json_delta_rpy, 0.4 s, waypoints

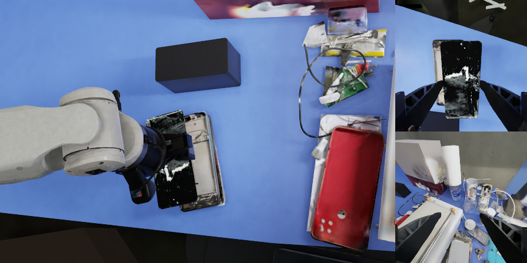R 348 -395 203, 73 34 -59, 41 -91 -2, 82. L 246 174 62, -1 3 -100, -29 96 3, 73. Camera 158 -190 856, 16 37 -92, 11 -93 -35

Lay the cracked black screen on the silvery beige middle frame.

{"left": {"position": {"x": 0.5, "y": -5.5, "z": -6.1}, "rotation": {"roll": -0.3, "pitch": -0.6, "yaw": -0.1}, "grip": 0.81}}
